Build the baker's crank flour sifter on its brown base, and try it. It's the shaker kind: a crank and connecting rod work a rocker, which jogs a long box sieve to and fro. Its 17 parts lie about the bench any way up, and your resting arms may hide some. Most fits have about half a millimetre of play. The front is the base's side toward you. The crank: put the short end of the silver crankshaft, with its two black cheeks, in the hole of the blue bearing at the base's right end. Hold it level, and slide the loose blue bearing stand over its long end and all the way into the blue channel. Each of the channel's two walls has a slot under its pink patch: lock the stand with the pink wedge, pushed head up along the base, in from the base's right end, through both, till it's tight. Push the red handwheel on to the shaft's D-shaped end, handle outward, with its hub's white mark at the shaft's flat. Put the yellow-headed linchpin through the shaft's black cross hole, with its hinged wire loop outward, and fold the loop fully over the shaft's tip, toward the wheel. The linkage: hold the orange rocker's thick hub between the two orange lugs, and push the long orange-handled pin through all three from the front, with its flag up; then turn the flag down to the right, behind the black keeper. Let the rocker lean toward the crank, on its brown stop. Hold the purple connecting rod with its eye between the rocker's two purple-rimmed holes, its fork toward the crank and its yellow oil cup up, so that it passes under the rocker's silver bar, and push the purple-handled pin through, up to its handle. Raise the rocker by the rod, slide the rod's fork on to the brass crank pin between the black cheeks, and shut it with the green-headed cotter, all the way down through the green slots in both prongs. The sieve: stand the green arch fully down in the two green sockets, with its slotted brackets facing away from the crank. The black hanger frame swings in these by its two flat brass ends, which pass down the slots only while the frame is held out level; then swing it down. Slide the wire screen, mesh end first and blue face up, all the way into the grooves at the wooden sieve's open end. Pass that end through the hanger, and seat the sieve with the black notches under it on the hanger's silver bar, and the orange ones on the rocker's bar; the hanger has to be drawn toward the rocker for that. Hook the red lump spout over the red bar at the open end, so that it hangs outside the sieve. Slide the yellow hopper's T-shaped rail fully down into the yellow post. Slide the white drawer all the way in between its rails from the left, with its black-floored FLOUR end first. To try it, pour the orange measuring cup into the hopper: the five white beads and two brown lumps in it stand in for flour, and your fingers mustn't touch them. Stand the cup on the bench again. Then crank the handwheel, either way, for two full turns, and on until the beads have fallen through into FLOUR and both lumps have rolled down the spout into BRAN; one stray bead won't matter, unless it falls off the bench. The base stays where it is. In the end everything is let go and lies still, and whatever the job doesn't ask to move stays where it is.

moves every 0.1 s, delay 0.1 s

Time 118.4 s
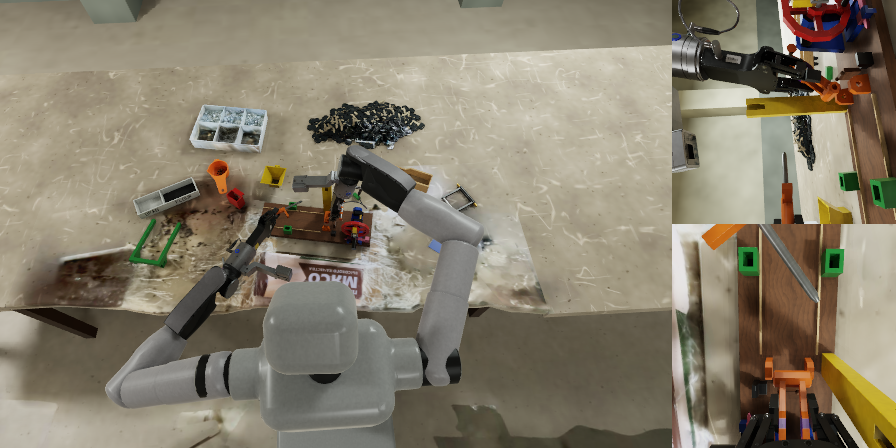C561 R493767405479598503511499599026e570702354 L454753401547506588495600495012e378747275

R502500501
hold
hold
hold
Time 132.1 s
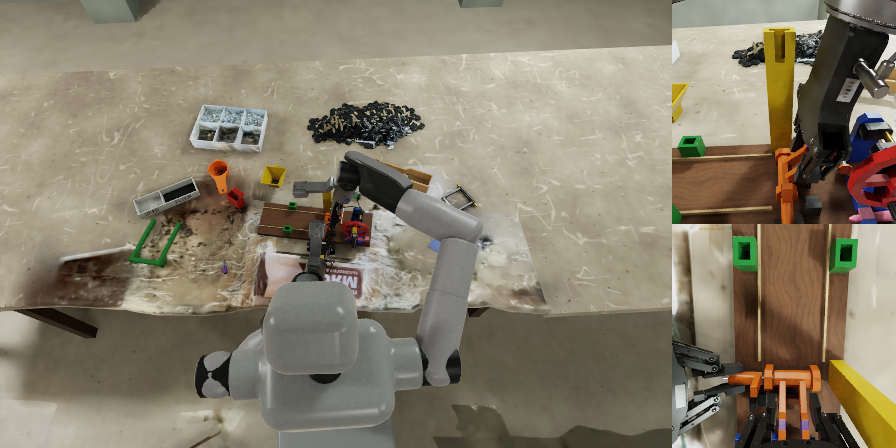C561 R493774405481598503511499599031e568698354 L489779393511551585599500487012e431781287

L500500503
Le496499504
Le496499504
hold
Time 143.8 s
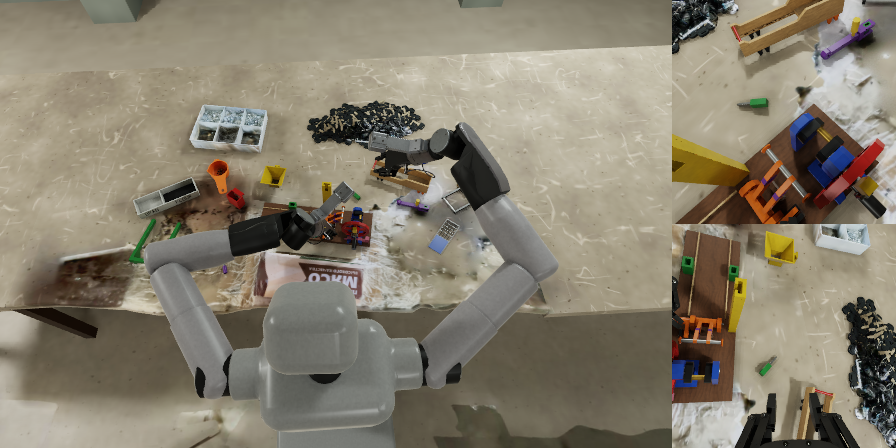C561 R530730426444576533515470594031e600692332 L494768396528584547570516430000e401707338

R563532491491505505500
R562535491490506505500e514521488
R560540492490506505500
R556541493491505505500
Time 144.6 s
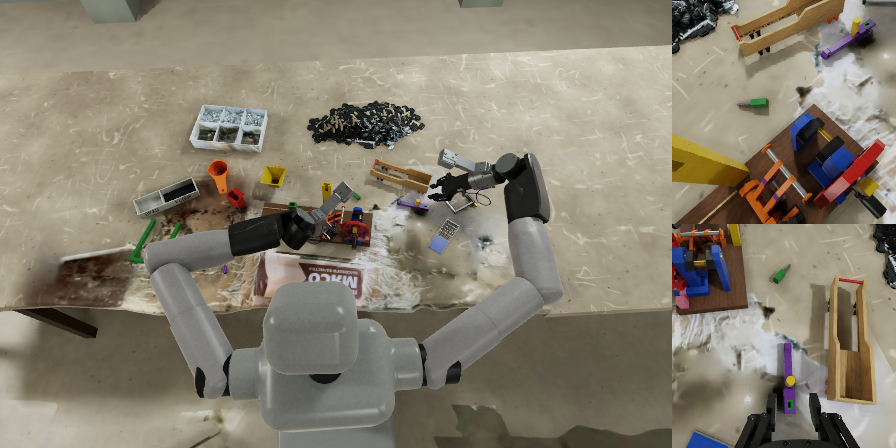C561 R573759421439576521529496596031e607704327 L494768396528584547570516430000e401707338

R499520502
R500509500
hold
hold
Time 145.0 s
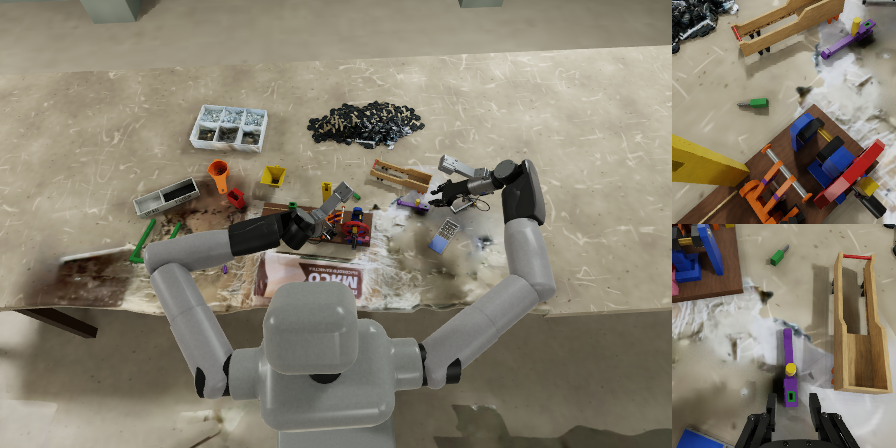C561 R574766421438576519529499596031e606707330 L494768396528584547570516430000e401707338

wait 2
R495505502500499501500
R492511503501498502500
R490515504501498502500
R490515504500498503500
R489515504500498503500
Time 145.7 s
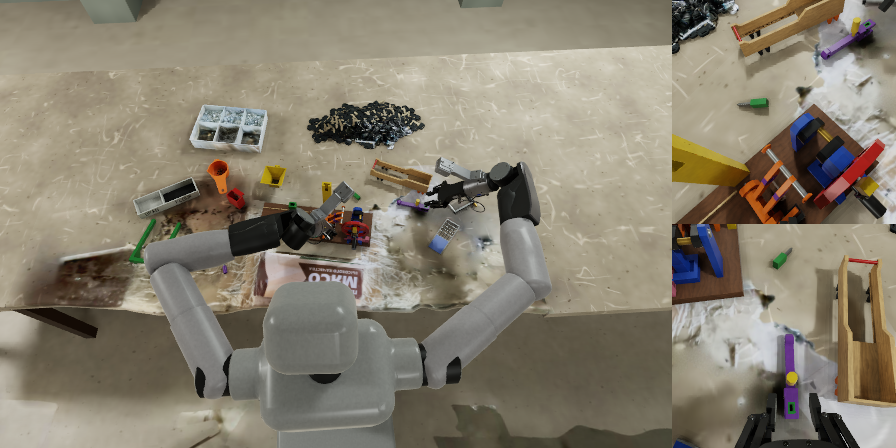C561 R571770422436574519527499596031e605709331 L494768396528584547570516430000e401707338

R490516504
R490514503500500501487
R490511503500500501487
R492509502500499500492
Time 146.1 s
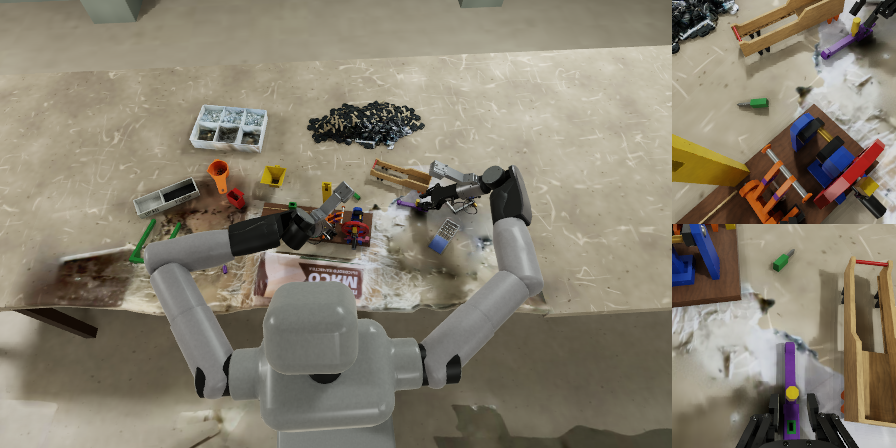C561 R566776424434573518526500597023e602712334 L494768396528584547570516430000e401707338

R493507502
R497504501
Re499495501
R499501500500500500492e499495501
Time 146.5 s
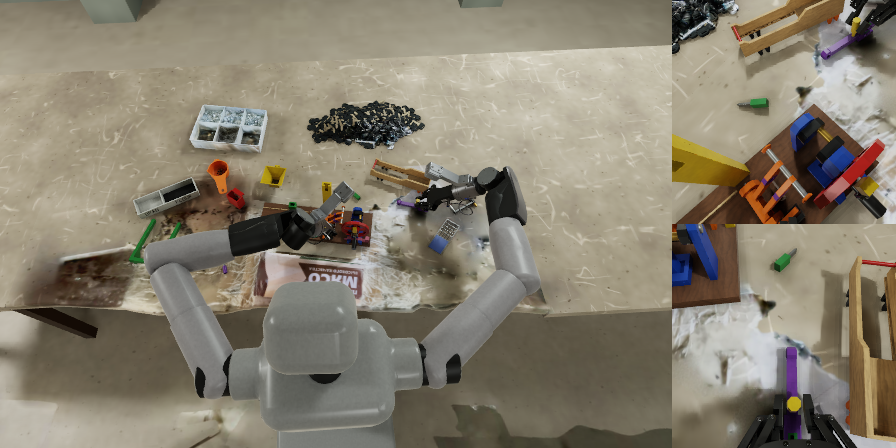C561 R564778424433572517525500597018e601712335 L494768396528584547570516430000e401707338

R500501501500500499492
R499499501500500500485
R500499500500500500488
R500500500500500500489
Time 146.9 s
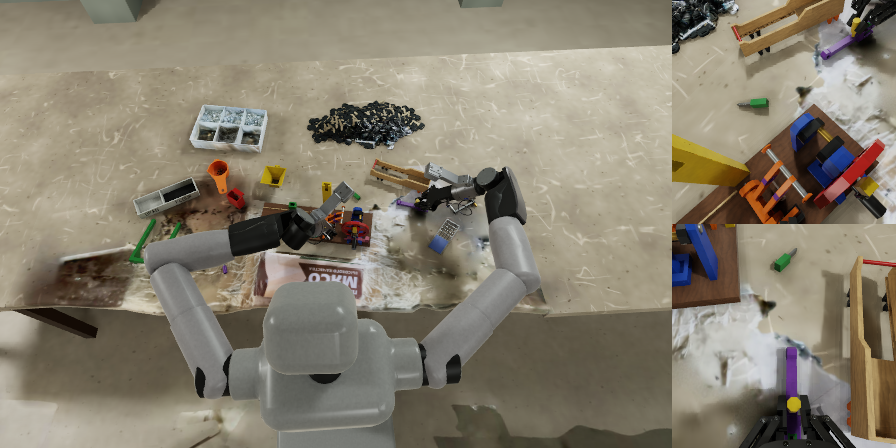C561 R564778424433573517525500597012e601711335 L494768396528584547570516430000e401707338

R500500501500500500489
hold
hold
hold
hold
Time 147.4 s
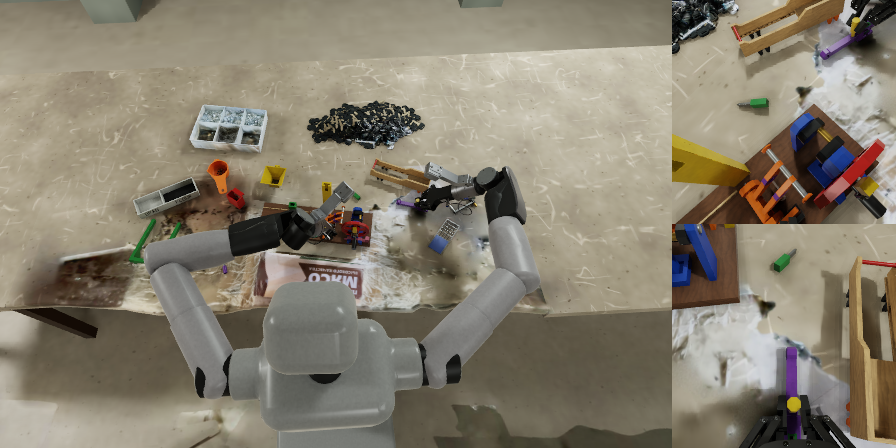C561 R564778424433573517525500597012e601711335 L494768396528584547570516430000e401707338

hold
R501493500
R501486500
R500479501
R500477500
R500479500
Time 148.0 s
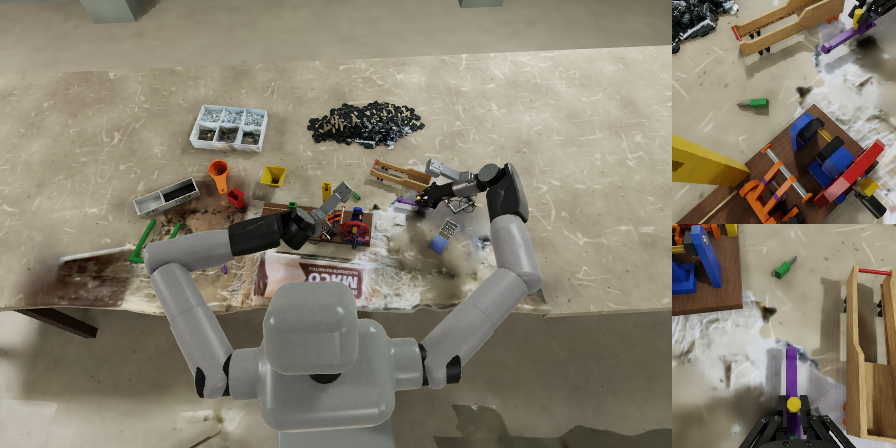C561 R564773424433573517525501597012e601709335 L494768396528584547570516430000e401707338

R501482501
R501490501
R501495501
hold
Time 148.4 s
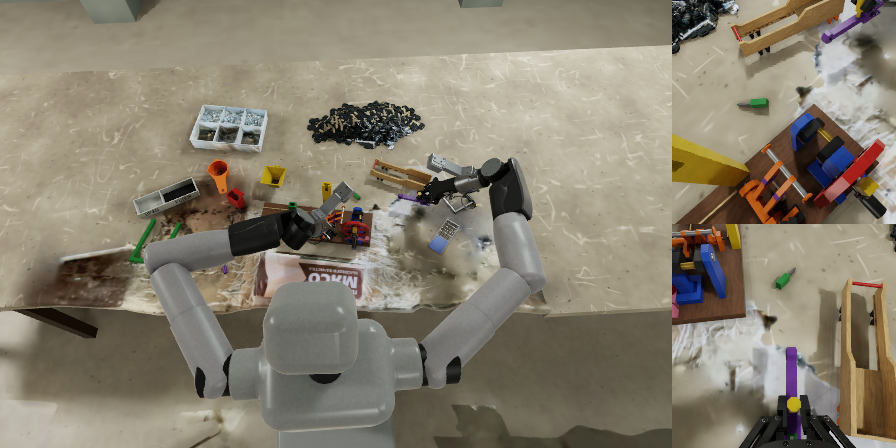C561 R564768424433573517525500597012e602707334 L494768396528584547570516430000e401707338

hold
hold
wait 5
R494489499 L501496489499502500500
R489479497499499499490 L502491478498504499500
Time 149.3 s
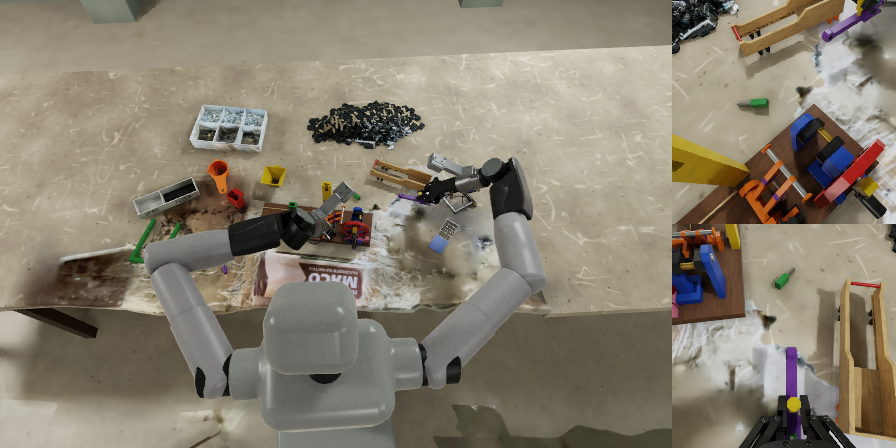C561 R564767424433573517525500597012e602707334 L495768395528584547570516430000e401707338

R476466496499498499490 L503490464497508498500
R465460494499497498490 L504493455496511498500
R455457491499495497490 L504496457496510499500
R451456490498495496490 L503497465498508499500
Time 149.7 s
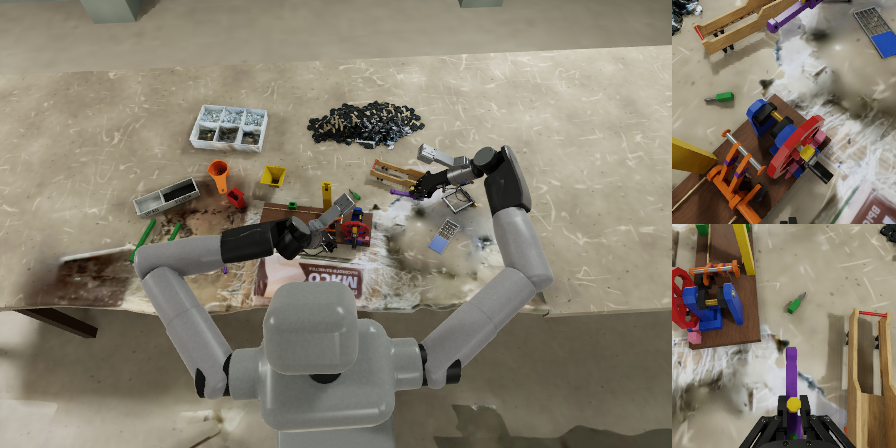C561 R554755421435575513523503597012e602701333 L497765381535585539562511422000e397706335

R446457488498494495490 L501499482499504499500
R445459487498493494490 L499500494
R444463484497493492490 Le500492499
R444465483497494490490 Le500491499
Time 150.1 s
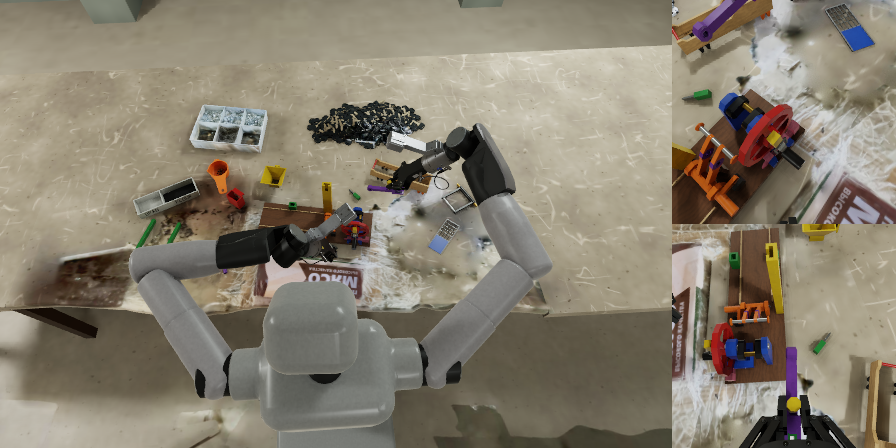C561 R534739415441580505517506598012e596691336 L498764375538585537558509419000e395705333

R444474478497493484490
R445481474497492479490
R464505476498494474490 L500501498
R487524482501497469490 L500501498
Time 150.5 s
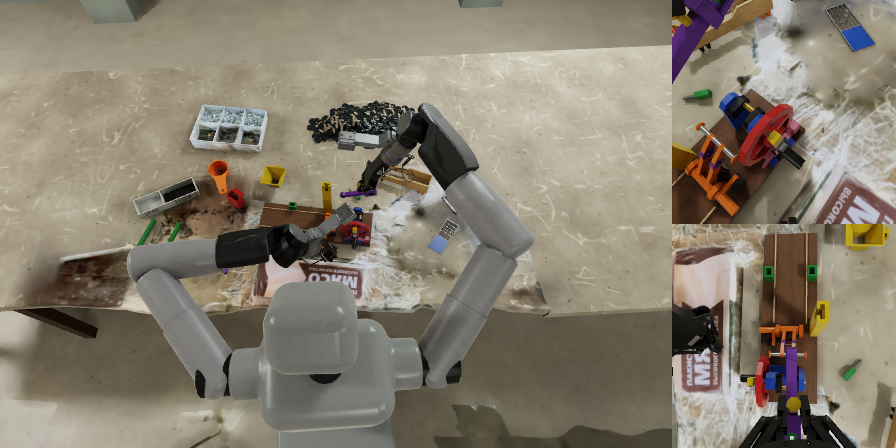C561 R513731406461592496510508599012e581676340 L497764375538585537558509419000e395703333

R504543489501499473490
R511551496502499478490 Le501492500
R510546501501500486490 Le501491499
R501537500500500492490
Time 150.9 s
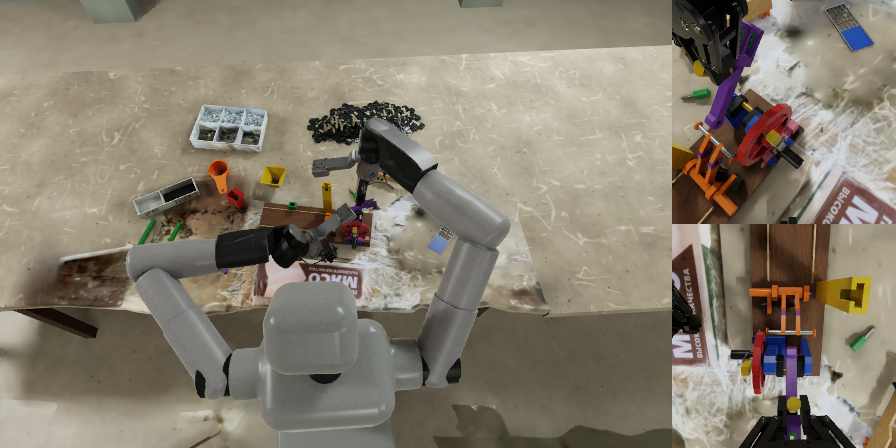C561 R514746403494600500511501599011e569670341 L497764374538585537558509419000e395702333

R499519501500500497490
R499508499
hold
hold
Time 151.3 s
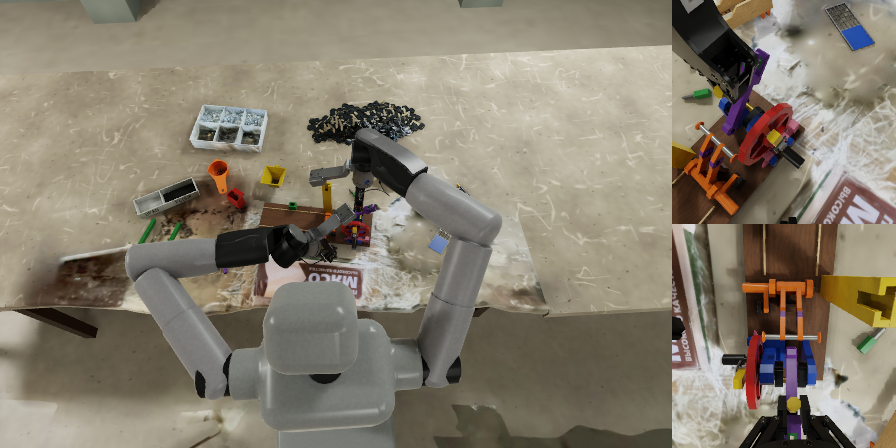C561 R514753403498600500511500599011e567672343 L497764374538585537558509419000e395701333

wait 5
R500504500500500503490
R499506500501500506490
R499508499501500508490
R498507498500499508490
R500505498500500505490
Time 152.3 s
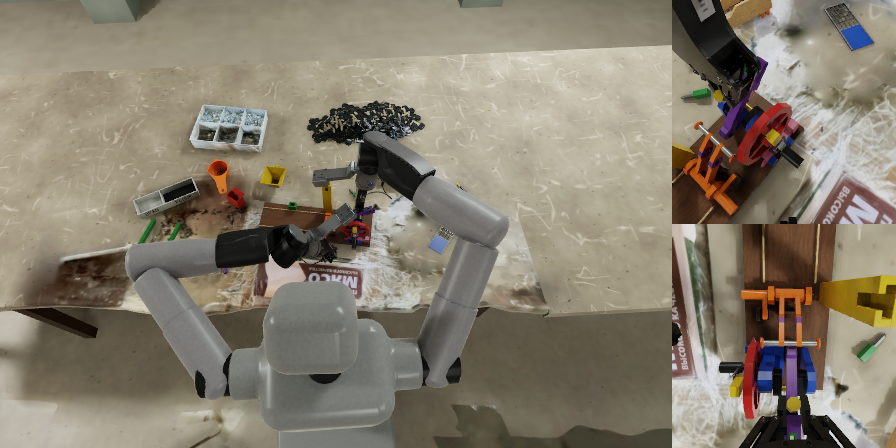C561 R513755403490600501510500599012e571675343 L497764374538585536558509419000e395701333

R500502499
Re498497499
hold
hold
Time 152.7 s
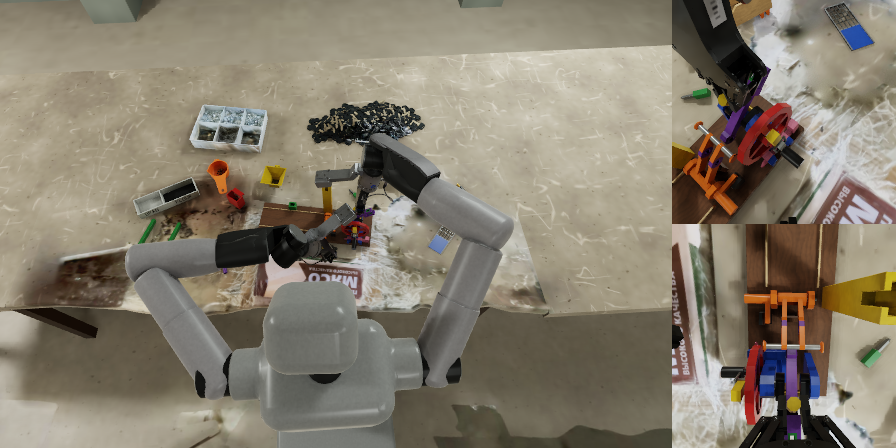C561 R513757403487599501511501599012e574676343 L497764374538585536558509419000e395701333

hold
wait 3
R498501501500500504490
R495503501501500507490
R495505501501500509490
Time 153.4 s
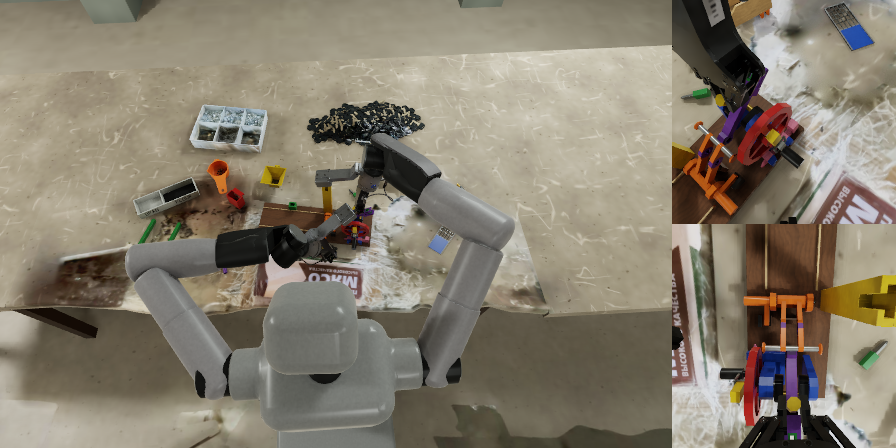C561 R512756403484599502510500599012e575676343 L497764374538585536558509419000e395701333

R494506499500500511490
R495505500500500509490
R495505500501500507490
R496503500501500505490
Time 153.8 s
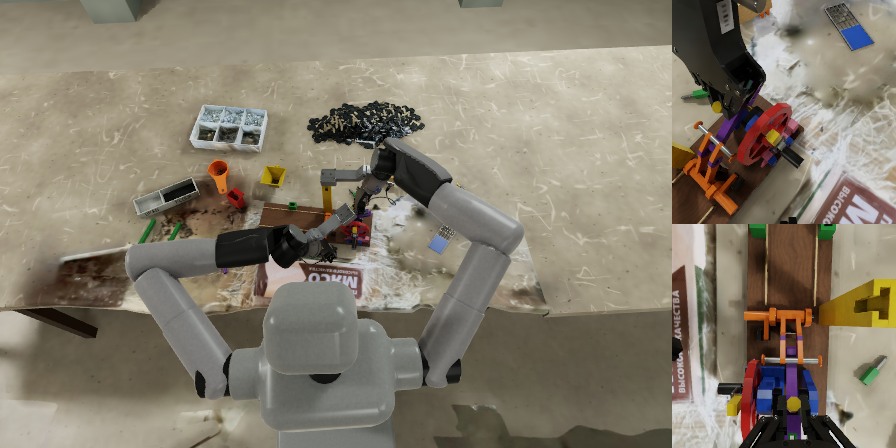C561 R510758404472596503510500600012e581680342 L497764374538585536558509419000e395701333

R497504499500500505490
R495504500500500506490
R497504500500501504490
R499502500
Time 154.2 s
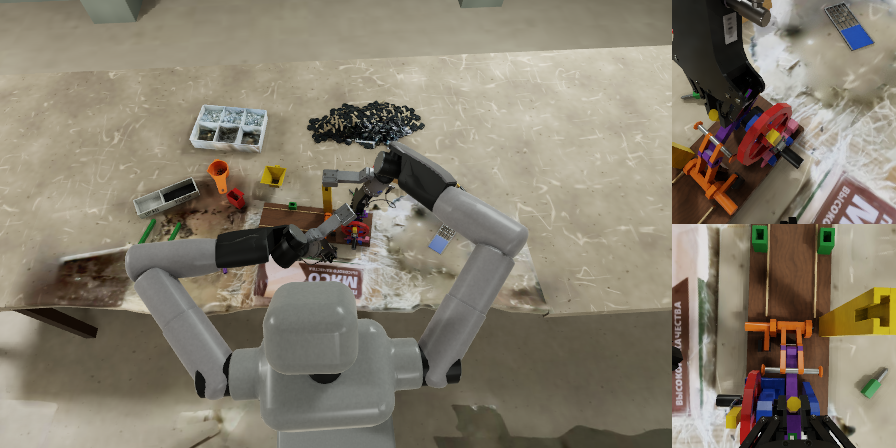C561 R508759404465594504510500600012e583682342 L497764374538585536558509419000e395701333

hold
hold
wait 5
L493493499500503501500
L487485497501506502500
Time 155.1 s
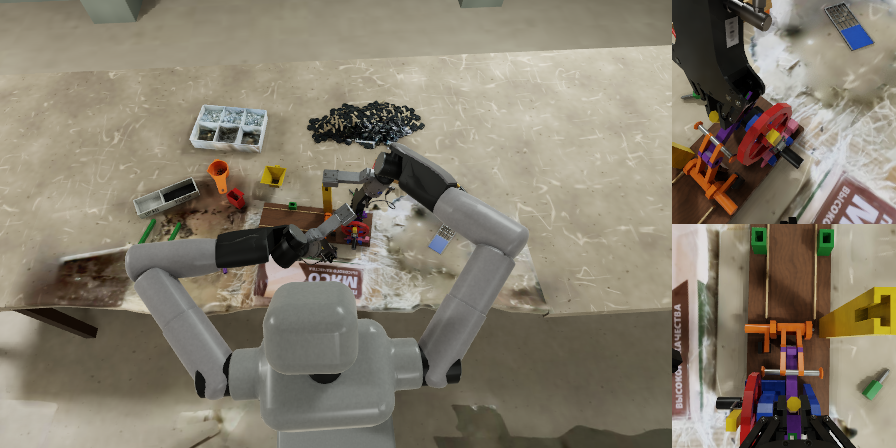C561 R508760403464593504510500599012e584683342 L497764374538585535557509418000e394701332

L480483500502508503500
L478487499502510503500
L476490499502511503514e481493480
L476493498501511503510e482490479
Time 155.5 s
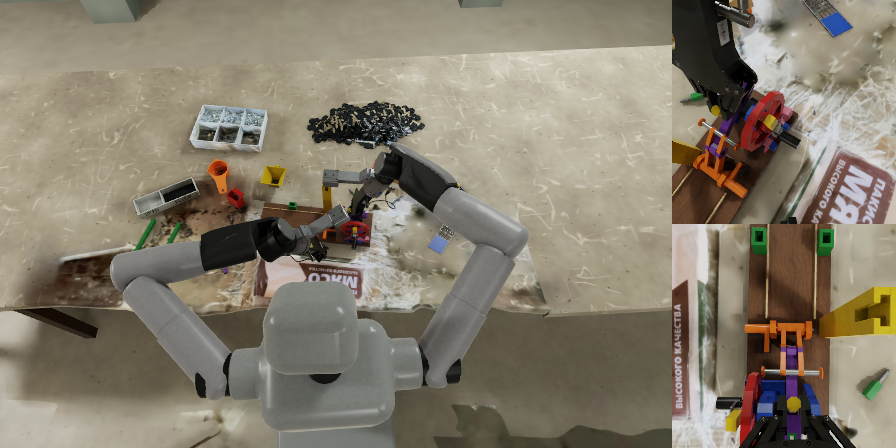C561 R508760403464593504510500599012e584683342 L490759372539586531544512411001e388699327

L474494500502511505507
L474496500502511504500
L474497499502512504500
L472497499502513505500e488482476
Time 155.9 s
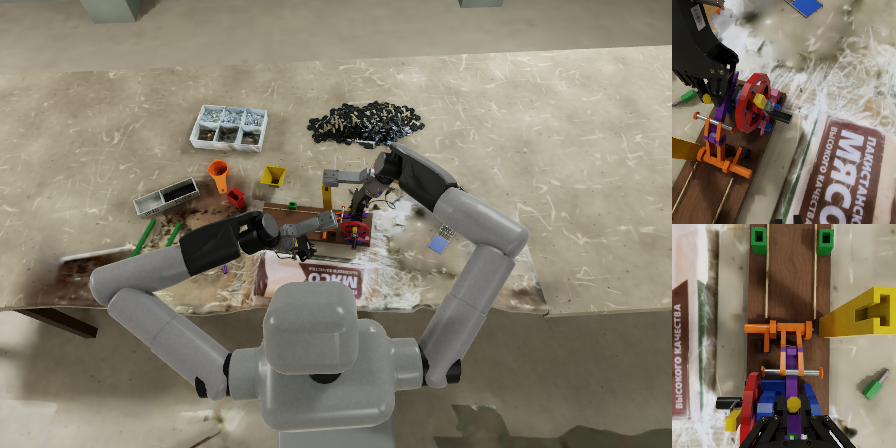C561 R508760403464593504510500599012e584683342 L482757371539588527528516405010e383697319

L468497499502515505500e489481475
L463496502503516506500
L457497501503520507509
L453498500503524508509
